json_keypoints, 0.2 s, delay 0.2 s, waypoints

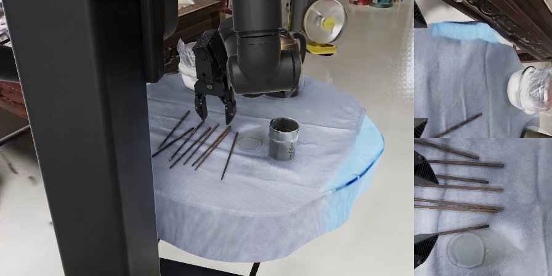R 285 -93 96, 24 -1 -97, -6 -100 0, 67. L 256 231 127, 80 -10 -60, -15 -99 -3, 108. Camera -816 -412 729, 81 26 -52, 31 -95 0
{"right": {"points": [256.6, -91.8, 212.3, 287.9, -49.9, 95.9, 282.3, -136.5, 95.6]}, "left": {"points": [160.3, 243.1, 198.8, 246.3, 167.4, 125.5, 265.4, 293.9, 129.0]}}

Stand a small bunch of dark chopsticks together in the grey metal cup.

{"right": {"points": [280.2, -100.1, 177.8, 313.7, -60.3, 61.5, 306.2, -145.8, 61.7]}}
